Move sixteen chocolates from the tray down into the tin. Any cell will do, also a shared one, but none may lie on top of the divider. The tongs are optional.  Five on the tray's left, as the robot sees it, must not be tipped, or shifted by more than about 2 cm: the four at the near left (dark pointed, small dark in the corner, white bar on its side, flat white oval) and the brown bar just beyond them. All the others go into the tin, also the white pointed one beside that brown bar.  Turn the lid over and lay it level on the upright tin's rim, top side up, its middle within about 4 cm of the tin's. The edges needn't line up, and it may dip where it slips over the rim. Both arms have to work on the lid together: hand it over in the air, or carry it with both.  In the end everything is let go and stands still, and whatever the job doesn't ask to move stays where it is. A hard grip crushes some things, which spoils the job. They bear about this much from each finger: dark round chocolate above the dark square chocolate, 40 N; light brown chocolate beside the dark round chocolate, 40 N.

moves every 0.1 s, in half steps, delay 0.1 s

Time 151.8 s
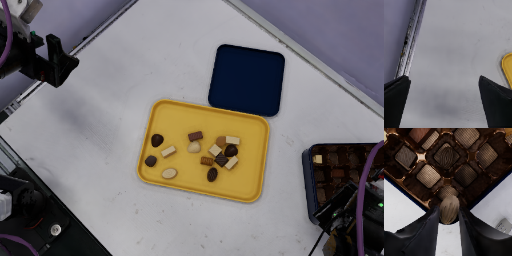C574 R574674253541584535570495428024 L431636334545552573586499448087

R507478513511494500500
R507478513511494500500
R507476513511494500500
R507478513511494500500
R507478513511494500500
R507478513511494500500
R507476513511494500500
R507478513511494500500
R507478513511494500500
R505478514510494499500
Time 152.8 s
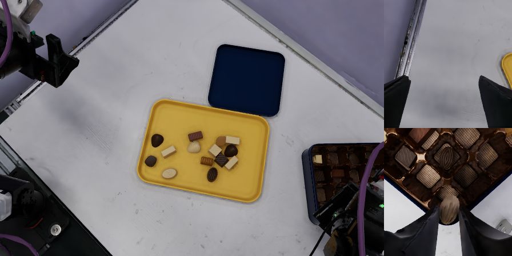C574 R574674253540584535570496429024 L431636334545552573586499448087

R504478513510496499500
R505478512510496499500
R505478512510496499500
R505478512510496499500
R505478512510496499500
R505478512510496499500
R505478512510496499500
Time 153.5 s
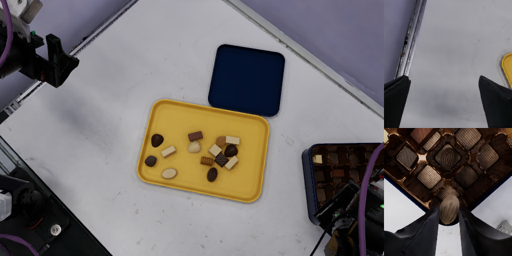C574 R574674253540584536571497429024 L431636334545552573586499448087

R502480509507498499500
R501480507506498497500
R500482506
R501482504
R501488504
R500494503
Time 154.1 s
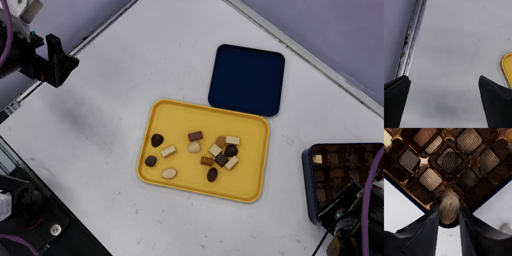C574 R575674254539584538572498430024 L431636334545552573586499448087

R500500503
R499506501
hold
R499504501
R499506501
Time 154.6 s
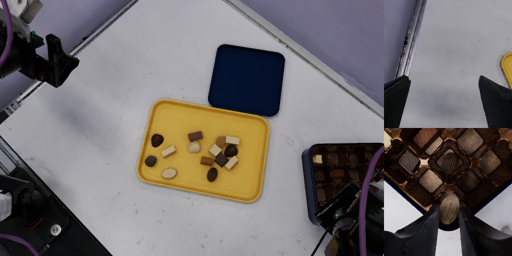C574 R575675254540583539572499430024 L431636334545552573586499448087

R497508500
R497508500
R499504501
hold
hold
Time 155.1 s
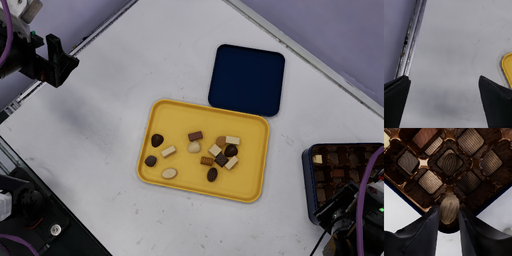C574 R575676254540583540572499430024 L431636334545552573586499448087

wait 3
R497502500
R499502499
R497502500
R499502499500500500514
R497500500501500501506
hold
hold
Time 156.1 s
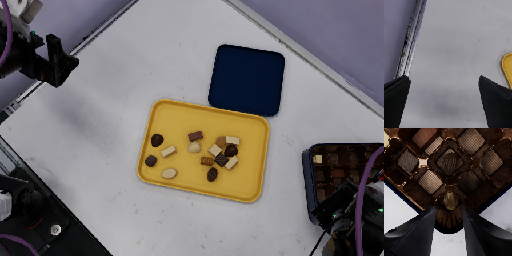C574 R575676254540583540572499430032 L431636334545552573586499448087

hold
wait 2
R501468501507502496500
R504438504514502492500
R504408504519502488500
R505390506525502485500
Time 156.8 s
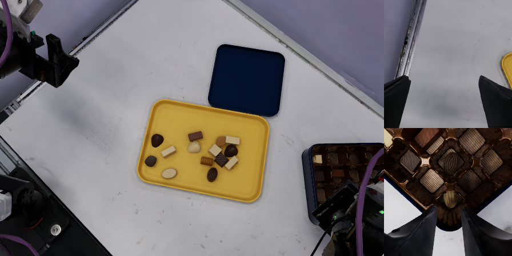C574 R575673254540581542572500430030 L431636334545552573586499448087

R493392510517502489500
R480406511510502493500
R455436519501498499500
R433454524496494501500
R413474526494490503510
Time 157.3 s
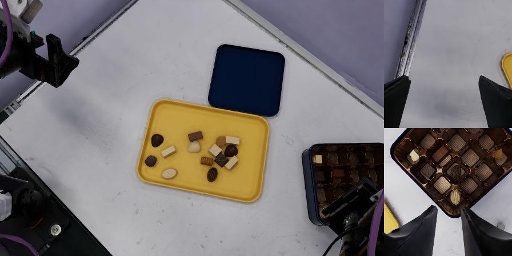C574 R573657257544574550573503432030 L431636334545552573586499448087

R410482526494488503510
R414490525494490500508
R417492525494488500500
R420496528496488498500
R420502528494486500500
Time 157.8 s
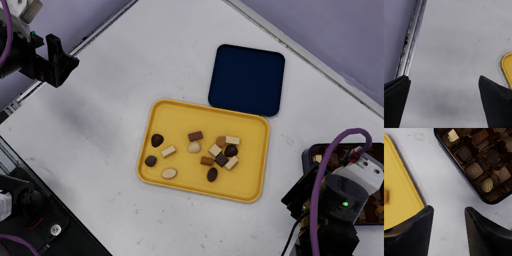C574 R555657262536577552581502441039 L431636334545552573586499448087

R424510530494486500500
R422518531493484501500
R422526534492484500500
R421536535489484500500
R421540535489484500500
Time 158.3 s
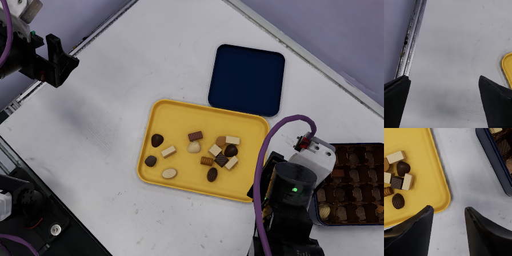C574 R539659267528578556588502453039 L431636334545552573586499448087

R419540534489484500500
R422536534492486500500
R421536535492486500500
R424536535493488498500
R428536534493490498500
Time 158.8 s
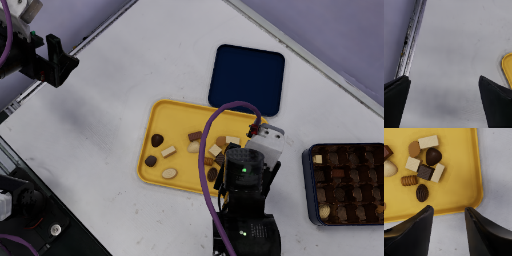C574 R523665273520581555594501465039 L431636334545552573586499448087

R452528525494496497500
R465528521496498498500
R474530519
R481526518
R479532519499502496494
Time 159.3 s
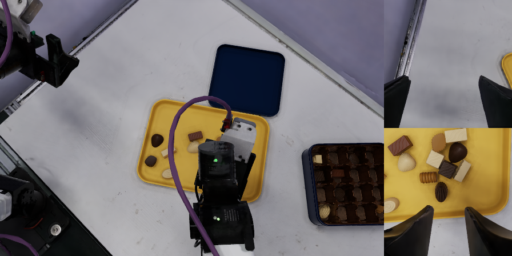C574 R514670275516583554596501470039 L431636334545552573586499448087

R482532519500504497494
R489528518500504497495
R492532515
R494534511499504496500
R494534508499504496500
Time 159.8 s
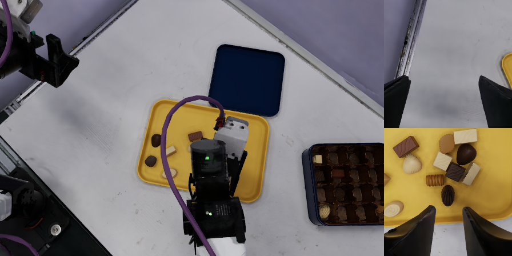C574 R511672277516582555596501471034 L431636334545552573586499448087

R494538505496504496500
R494544503494504497500
R496544501494504497500
R497544500494504497500
R499538499494504497500
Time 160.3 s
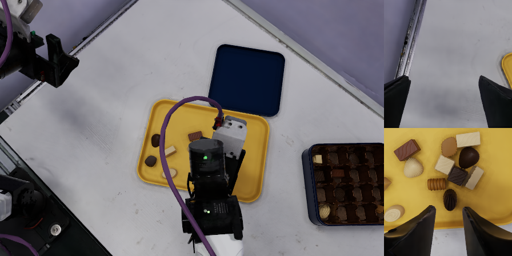C574 R511674278516582556596501471034 L431636334545552573586499448087

R497534500496504496500
R497532500494504497500
R499530499494504497500
R497530497494504497500
R497528497494504497500
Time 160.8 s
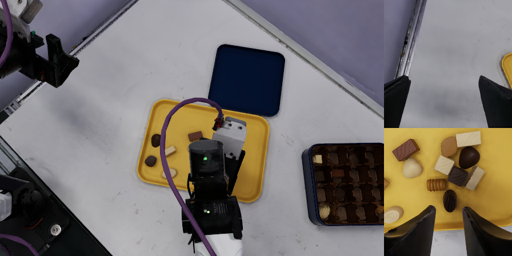C574 R511675278516581556596501471034 L431636334545552573586499448087

R497528497494504497500
R497528497493504495500
R497528497493504495500
R497528497493504495500
R497528497493502495500
R497528497494502497500
R499524499494502497500
R499518499
R500516500
R500516500
R500516500
R500516500
R500516500
R499514499
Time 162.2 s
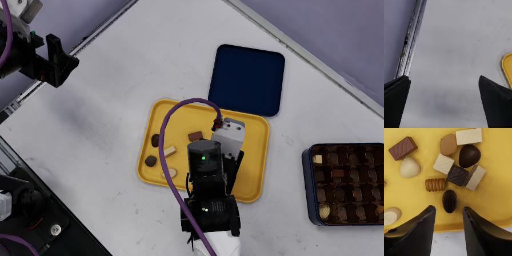C574 R511677278517582554595500470034 L431636334545552573586499448087

R499506501
hold
R500496503
R500496503
R500496503
R500500503
R500506503500498500500
R500512503
R499516501500496500500
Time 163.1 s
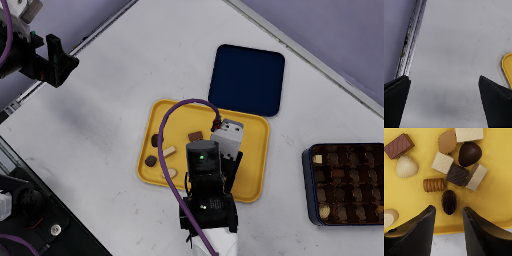C574 R511680277518583553595499470034 L431636334545552573586499448087

R500520500
R499522499
R500524497
R499524499
R500524497
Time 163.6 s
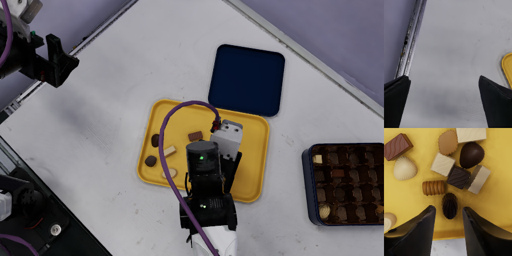C574 R511682278518582554595499470034 L431636334545552573586499448087

R499522499
R500520497
R500518497
R499516499
R499514499
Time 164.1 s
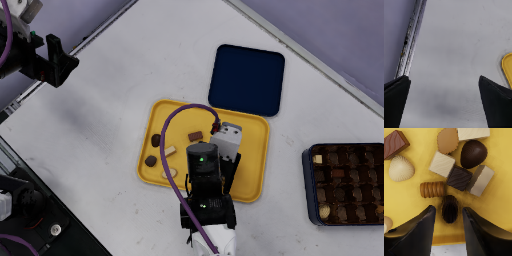C574 R511685278518582554595499469034 L431636334545552573586499448087

R500510497
R500508497
R499508496
R500506497
R499506496
R500506494
R500506494
R500506494
R500506494
R500506494
R500506497
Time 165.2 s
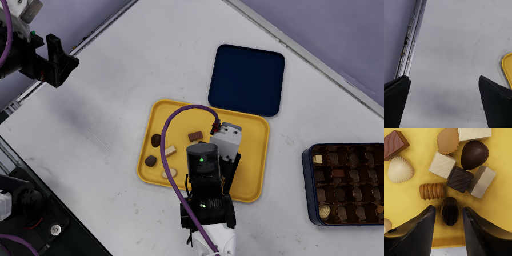C574 R511686278518582554595499470034 L431636334545552573586499448087

hold
hold
hold
R500500500501498501484
R500500500501498501484
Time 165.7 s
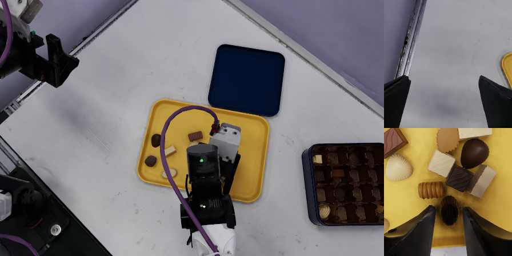C574 R511687277518582554596498471031 L431636334545552573586499448087

R499500499501500501488
R499500499500500500495
R499500499499500501495
R500500497499500501495
R500470497499500501505
R500442497
R500412497
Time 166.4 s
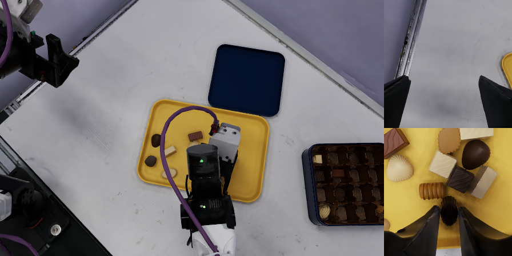C574 R511687277518582554596498471022 L431636334545552573586499448087

R500386500501502501500
R511370503506506500500
R523362498507508502500
R547372492508512500500
R567388490507514499500
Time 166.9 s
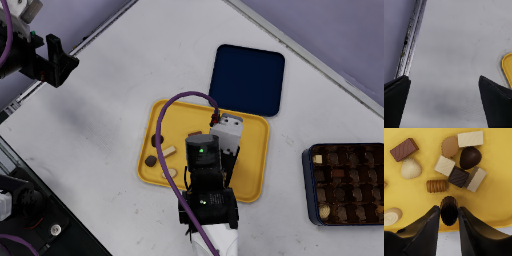C574 R511675279518583553596498471022 L431636334545552573586499448087

R590408485506518500500
R598420488506518500500
R597426490507516499500
R591426492510514499500
R588422495511512498500
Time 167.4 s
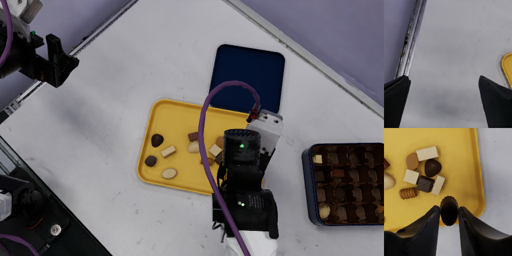C574 R527667278524583550592498460022 L431636334545552573586499448087

R589420496511512498500
R591418498511512498500
R592422497511514498500
R592436494510514499500
R591450492507514499500
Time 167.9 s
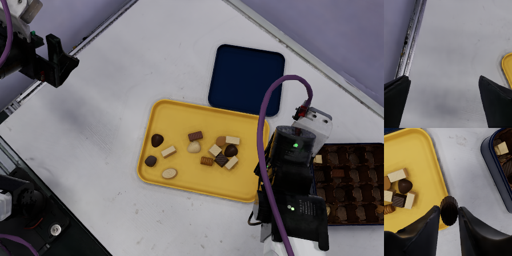C574 R545660278530581551587498452022 L431636334545552573586499448087

R591464492506514497500
R591472495504514499500
R591488495503514500500
R592494497503514500500
R594496495503514500500
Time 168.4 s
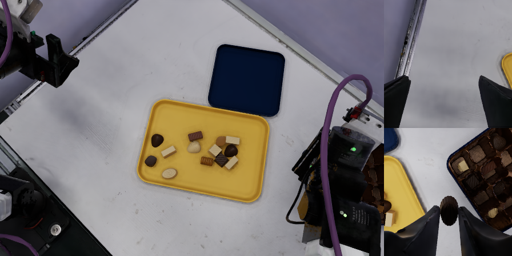C574 R562657277536579550582499443022 L431636334545552573586499448087

R593492498504512499500
R593490501506512497500
R593490501506512497500
R593492501506510497500
R593494501506510497500
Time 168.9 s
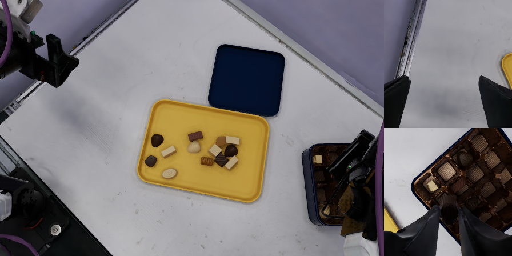C574 R580660276541578547576499435022 L431636334545552573586499448087

R582508498504510499500
R571518497504508499500
R544512500504504499500
R531512507506502497500
R525510512509502495500
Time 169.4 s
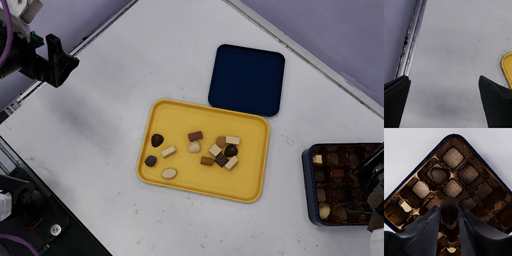C574 R593666275544579543572498431022 L431636334545552573586499448087

R519506512509502495500
R517518506506502497500
R515522502
R517518501
R516518499
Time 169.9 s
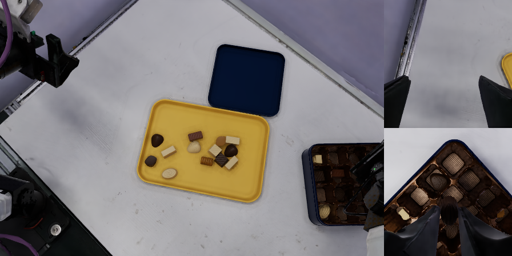C574 R594669276545577545572499431022 L431636334545552573586499448087

R514514501
R514510501
R511512500
R511512500
R510514499
